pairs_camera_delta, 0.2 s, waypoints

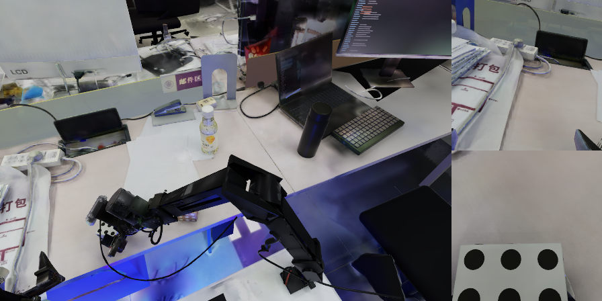R -319 225 739, -71 37 61, 19 -73 66, 56. L -442 253 564, -44 -58 69, 88 -43 20, 88. Camera 750, 1 -66 -75

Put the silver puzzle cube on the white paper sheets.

R: position x=-3 y=+6 z=+7 rotation rx=+0.3 ry=-0.4 rz=+0.8 grip=-41 | L: position x=+0 y=+0 z=+0
